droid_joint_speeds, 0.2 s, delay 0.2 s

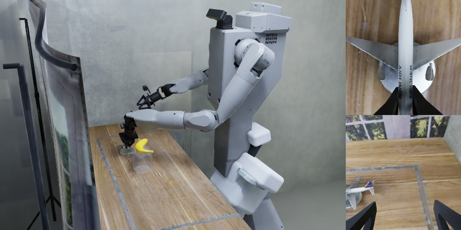R joints 26 -48 1 124 -54 -20 -33, 489 -364 227, 90 -8 -44, -9 -100 0, 69. L joints 34 -3 -41 -56 -42 34 68, 625 -156 52, 4 -35 -94, -100 -8 -2, 15. Camera 1013 1698 936, -32 -88 -34, -94 34 0

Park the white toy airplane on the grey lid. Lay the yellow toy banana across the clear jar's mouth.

[0.00, 0.00, 0.00, 0.00, 0.00, 0.00, 0.00, 0.22, 0.04, 0.07, -0.15, 0.01, 0.22, 0.01, -0.09, 1.00]
